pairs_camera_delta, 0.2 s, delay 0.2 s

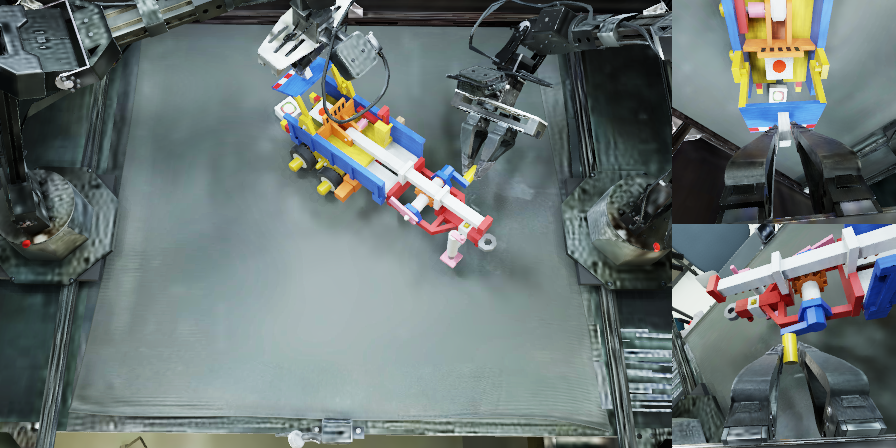R 213 -84 983, -40 90 15, -68 -40 61, 12. L -50 -238 945, -4 35 94, -66 70 -29, 11. Camera 993, 0 -35 -93

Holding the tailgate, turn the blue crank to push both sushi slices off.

R: position x=-2 y=-2 z=+0 rotation rx=+0.1 ry=+0.1 rz=-0.2 grip=-6 | L: position x=-1 y=-1 z=+0 rotation rx=+0.0 ry=+0.0 rz=+0.0 grip=-6
